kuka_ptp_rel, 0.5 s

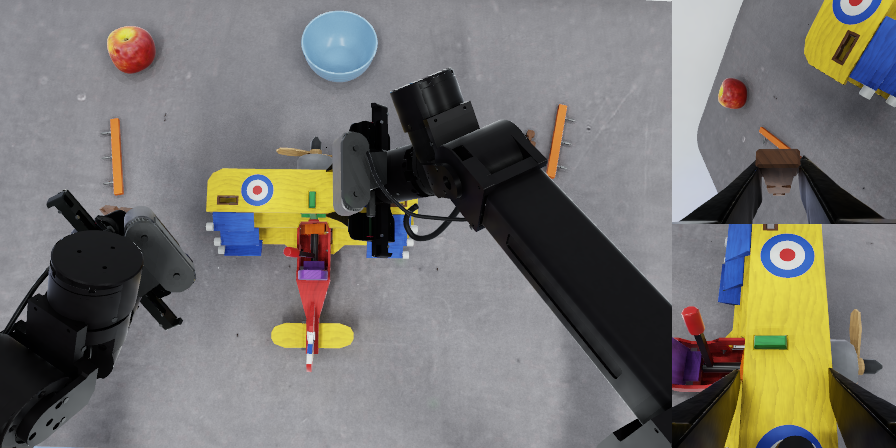R joints 27 113 97 -44 -31 -60, 398 -6 155, 14 65 -75, 98 0 18, 54. L joints -30 67 57 -31 -26 46, 331 202 220, 79 4 -61, -54 -43 -72, 22. Camera 145 -8 766, 32 0 -95, 1 -100 0

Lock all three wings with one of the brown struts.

R: GRIP(42.4)
L: PTP_REL {A1 -7.30, A2 4.24, A3 8.31, A4 -1.66, A5 -5.78, A6 -37.18}
L: GRIP(11.5)
